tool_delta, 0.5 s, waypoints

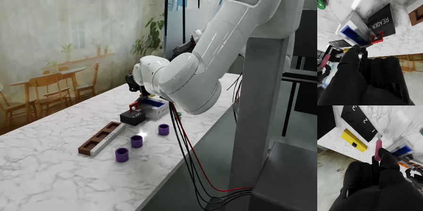R 92 311 1210, -26 92 -29, 82 5 -57, 15, tips 9 -122 197, 5 -152 195, -9 -122 125, 3 -126 100, 12 -121 79. L -62 361 1014, 38 76 53, -82 1 57, 14, tips -15 130 215, -14 150 195, -22 125 120, -8 126 111, 4 126 102. Camera 496, 0 39 92, 100 1 0

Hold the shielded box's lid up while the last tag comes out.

R399525539500499500485t500500500i500499500 L481554476499500501491t500500500i500500500
